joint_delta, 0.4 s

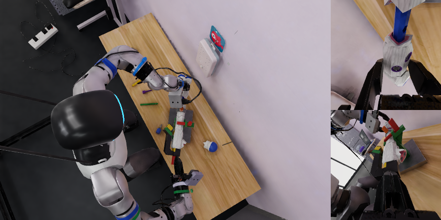R joints -16 -50 38 30 63 6 71, 214 -110 118, 17 97 -20, 67 -26 -69, 0. L joints -59 47 -74 -2 30 40 -54, 331 164 120, 44 11 -89, -84 41 -36, 40. Camera 148 -161 1067, 8 26 -96, 95 -30 0

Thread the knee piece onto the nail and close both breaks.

R499497502514497504502500 L503502503504500506503460
